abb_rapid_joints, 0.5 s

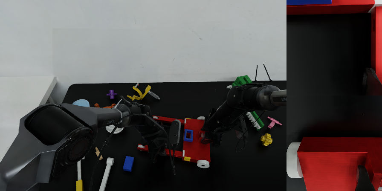R joints 11 116 -63 22 37 95, 349 -176 51, 6 26 -96, -98 20 0, 36. L joints -35 129 -79 -33 38 91, 311 -23 25, -7 -36 -93, -97 23 -1, 18. Camera 20 25 635, 68 3 -73, -1 -100 -4
T_ROB_R: MoveAbsJ [11.2,115.8,-63.2,22.3,37.2,94.5], vmax, fine, tool0;
T_ROB_R: g_MoveTo 35.9;
T_ROB_L: MoveAbsJ [-35.5,129.0,-78.9,-33.5,38.3,90.9], vmax, fine, tool0;
T_ROB_L: g_MoveTo 18.1;

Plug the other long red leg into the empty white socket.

T_ROB_R: MoveAbsJ [11.7,115.7,-63.4,22.8,36.9,96.0], vmax, fine, tool0;
T_ROB_R: g_MoveTo 0.0;
T_ROB_L: MoveAbsJ [-37.9,129.5,-81.2,-32.9,38.8,87.6], vmax, fine, tool0;
T_ROB_L: g_MoveTo 0.0;
